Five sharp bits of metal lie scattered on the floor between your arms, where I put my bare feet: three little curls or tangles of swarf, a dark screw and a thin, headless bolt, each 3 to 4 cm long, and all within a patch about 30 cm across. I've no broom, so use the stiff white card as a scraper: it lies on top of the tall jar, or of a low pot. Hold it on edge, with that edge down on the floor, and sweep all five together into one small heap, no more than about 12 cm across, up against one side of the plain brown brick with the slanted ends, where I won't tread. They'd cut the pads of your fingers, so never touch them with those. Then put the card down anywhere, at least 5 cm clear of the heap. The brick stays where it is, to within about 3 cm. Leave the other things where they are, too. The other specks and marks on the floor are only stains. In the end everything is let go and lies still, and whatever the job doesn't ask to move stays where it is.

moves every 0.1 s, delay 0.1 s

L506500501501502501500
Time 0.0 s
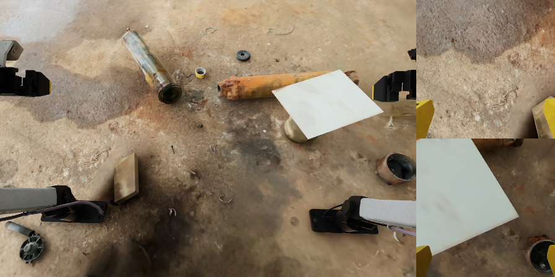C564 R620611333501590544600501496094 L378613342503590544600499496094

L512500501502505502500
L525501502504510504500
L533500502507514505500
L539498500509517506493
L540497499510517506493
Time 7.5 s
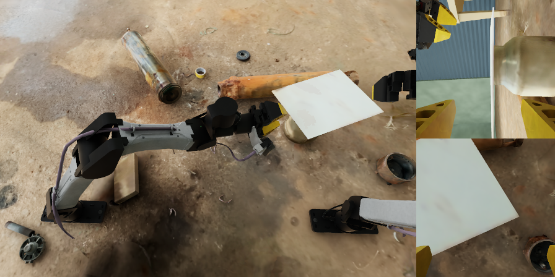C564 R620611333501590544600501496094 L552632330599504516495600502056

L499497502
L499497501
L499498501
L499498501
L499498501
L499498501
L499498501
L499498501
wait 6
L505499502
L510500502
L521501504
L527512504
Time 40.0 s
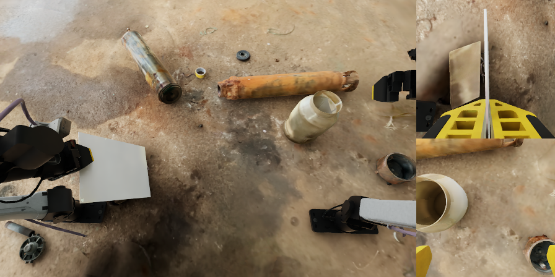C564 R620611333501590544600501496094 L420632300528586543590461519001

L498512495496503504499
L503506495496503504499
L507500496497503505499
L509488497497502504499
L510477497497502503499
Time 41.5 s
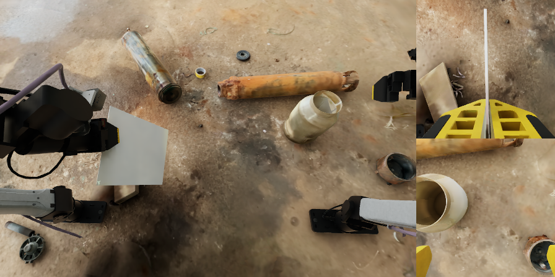C564 R620611333501590544600501496094 L443615308533583545595470487001

L531477522515513500499
L531478522516513501499
L533477523517514501499
L529477521516511501499
L529479521516512502499
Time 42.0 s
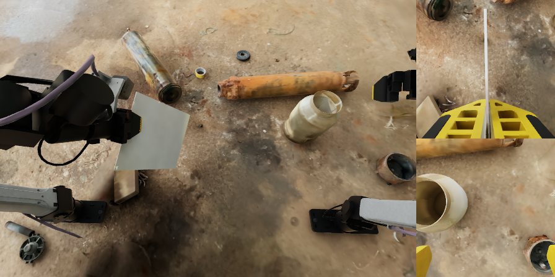C564 R620611333501590544600501496094 L457612315540577550590476464001

L533477523518513502499
L527478520515511501499
L528480520516512503499
L532478522518513503499
L526479518515510501499
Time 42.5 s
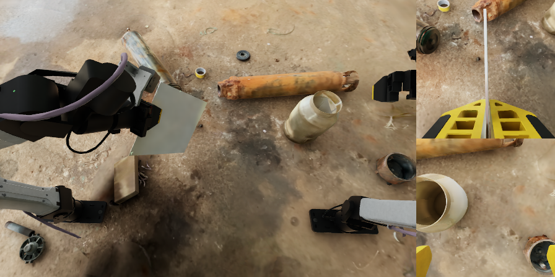C564 R620611333501590544600501496094 L469609322546570554583488445001

L525482519516511503499
L530480521518513503499
L537479523521515504499
L537483522521516506499
L537484521521517507499
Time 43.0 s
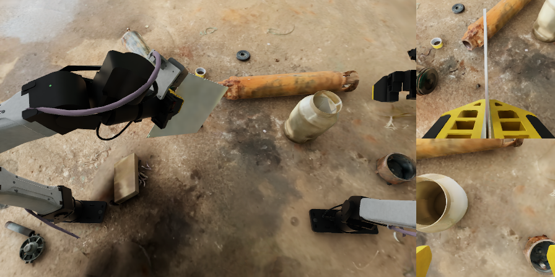C564 R620611333501590544600501496094 L482607329552562558571505430001

L536483521522517507499
L538483518522518506499
L539485516521519507499
L539486514521519507499
L540486513521519506499
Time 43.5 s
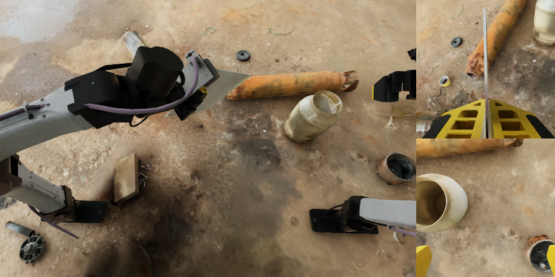C564 R620611333501590544600501496094 L496607337559553561552532421001

L541487511521519505499
L542487510521519505499
L542489508522519504499
L543489507522519504499
L543491505522519504499
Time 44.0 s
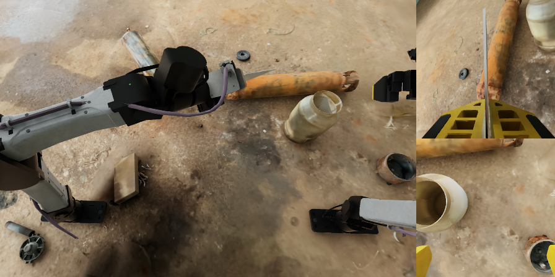C564 R620611333501590544600501496094 L512608342568544558529557423001

L545491503522519503499
L546493500522520502499
L546494498522520501499
L547496495522520501499
L547497492522520500499
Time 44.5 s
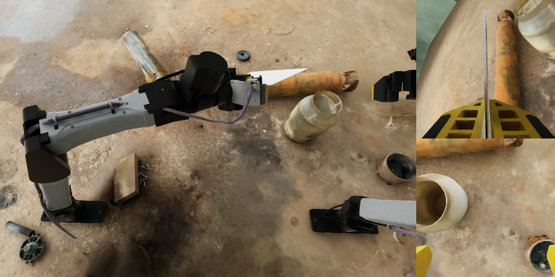C564 R620611333501590544600501496094 L529611345579534552508577437001

L547498490522520499499
L547499488523520499499
L547501484523520498499
L547502480523520497499
L546506475523520497499
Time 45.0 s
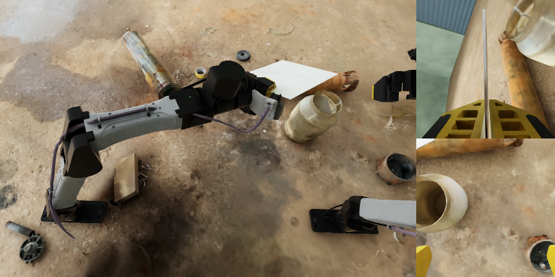C564 R620611333501590544600501496094 L546617345588523541495592460001

L545507472523520496499
L532501476516515496499
L530503476516515496499
L530499477516514494499
L529498478515513493499
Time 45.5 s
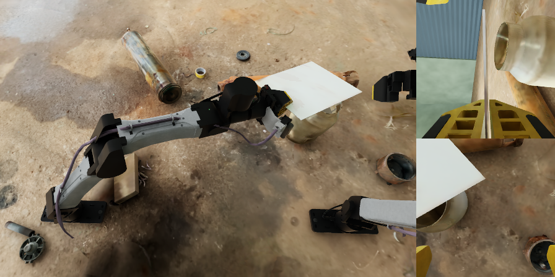C564 R620611333501590544600501496094 L559625340595515528489598484001

L525505479511512495499
L522505480509510495499
L519500483507508494499
L516496484506507494499
L514494484504506494499
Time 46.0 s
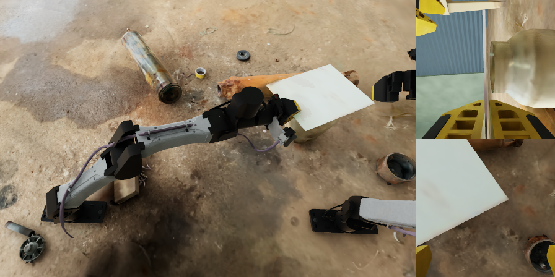C564 R620611333501590544600501496094 L566631337597511521490599498001

L511493485503505494499
L509494487502505494499
L507495488501504495499
L506497488500504495499
L506497489499503496499
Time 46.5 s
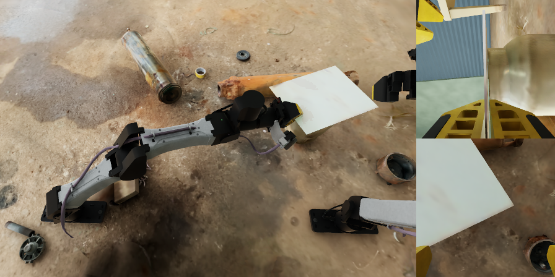C564 R620611333501590544600501496094 L568633336598508518491600503001

L506501489499503497499
L506502489498503498499
L506503489498503498499
L506502489498503498499
L505501489498503498499
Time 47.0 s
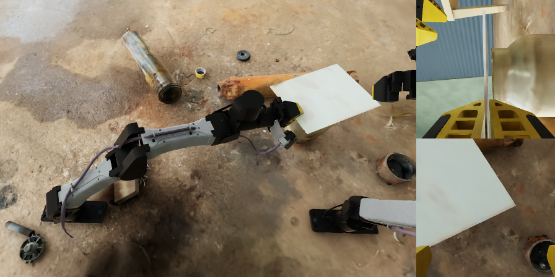C564 R620611333501590544600501496094 L568632336598507518493600503001

L505500489499503497499
L505499490499503497499
L503500492
L502500497
L500497500
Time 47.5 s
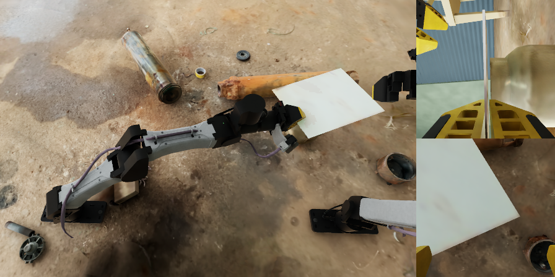C564 R620611333501590544600501496094 L569634333599506515494600503001

L499496502
L499496502
L499497502
L499497502
L499498502
L499497501
L499497502
L499498502
L499498501
L500498501
hold
L500498501
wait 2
L500498500
L500499500500499500514
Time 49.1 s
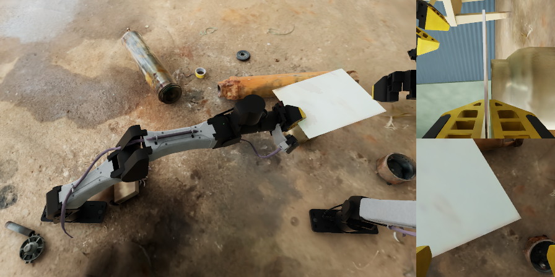C564 R620611333501590544600501496094 L569633332599505515495600502001

L500501500500500500507
L500501501500499500523
L500501501500499500518
L500501501500499500535
L500501501500499500525
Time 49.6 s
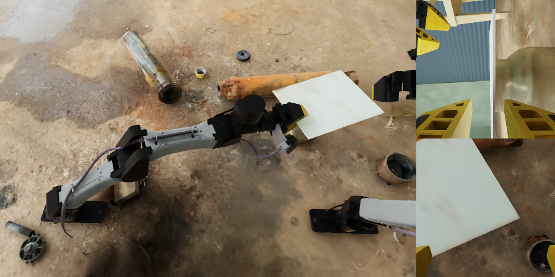C564 R620611333501590544600501496094 L569633332599505515495600502033

L500501501500499500511
hold
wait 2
L494501500
L488500499
L474502496
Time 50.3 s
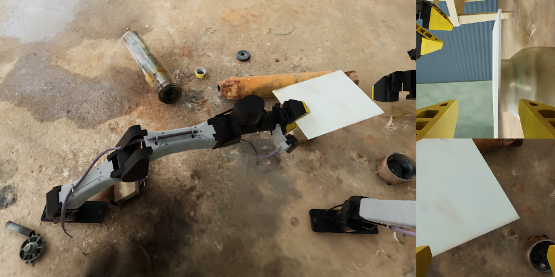C564 R620611333501590544600501496094 L569634332599503515496600502051

L463489493
L455470491
L452461492501500497500
L463469496
L468470497
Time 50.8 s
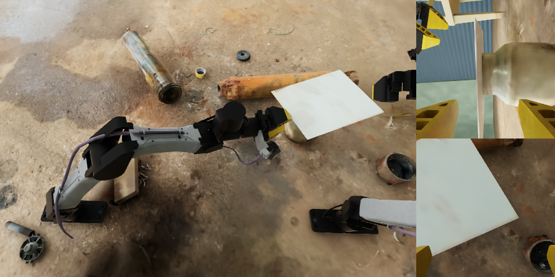C564 R620611333501590544600501496094 L556635329599505516494600502051

L469470495
L469461494
L471449493
L478457494
L485474495
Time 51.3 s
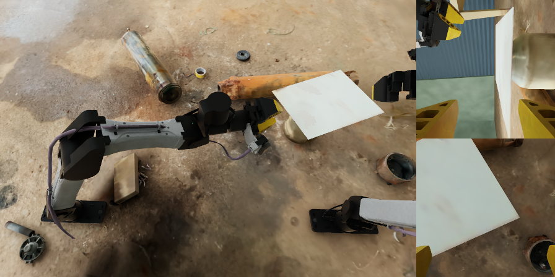C564 R620611333501590544600501496094 L547623329598505517495600502051

L490494496
L493505497499502503500
L493504498499502503500
L493502498499502503500
L493498498
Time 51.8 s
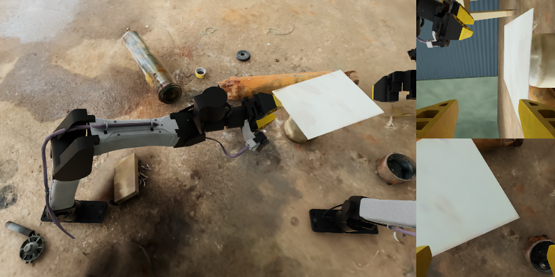C564 R620611333501590544600501496094 L545620328599505516495600502051

L495492498
L497490498
L499494499
hold
L500503500
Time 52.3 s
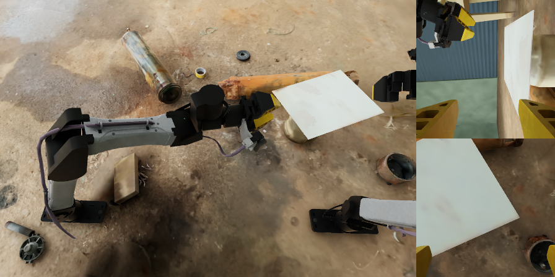C564 R620611333501590544600501496094 L543618328599505515495600502051

L500502501
L500502501
L500502501
L500502500
L500502500
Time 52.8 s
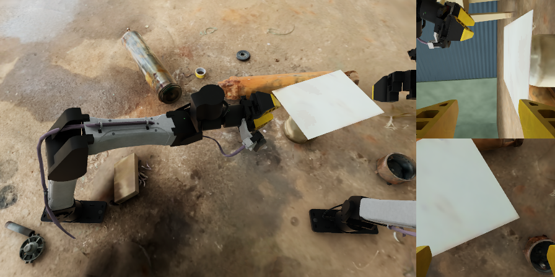C564 R620611333501590544600501496094 L543618328599505515495600502051

L500502500
hold
hold
hold
hold
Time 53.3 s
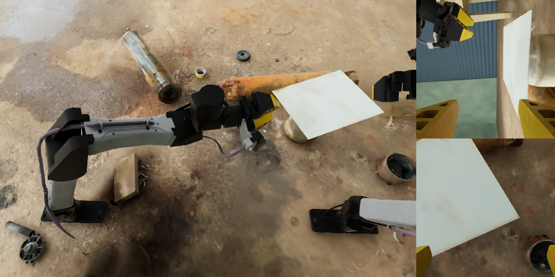C564 R620611333501590544600501496094 L543619328599505515494600502051

hold
hold
hold
hold
hold
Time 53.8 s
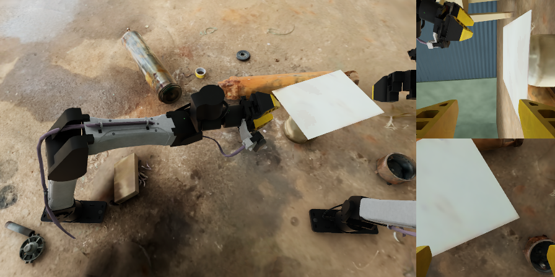C564 R620611333501590544600501496094 L543619328599505515494600502051

done
